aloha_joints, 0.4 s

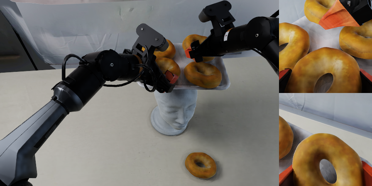R joints 16 96 -95 14 52 -19, 451 -185 315, 64 28 -72, 40 -91 0, 80. L joints -33 102 -98 -32 40 35, 374 -59 315, 49 -65 -58, -80 -59 0, 82. Camera -17 33 727, 61 -5 -79, -8 -100 0
[-0.572, 1.778, -1.702, -0.564, 0.692, 0.613, 0.82, 0.277, 1.677, -1.665, 0.236, 0.913, -0.326, 0.80]

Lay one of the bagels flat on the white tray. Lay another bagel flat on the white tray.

[-0.574, 1.777, -1.695, -0.570, 0.692, 0.618, 0.75, 0.275, 1.676, -1.661, 0.239, 0.909, -0.328, 0.74]
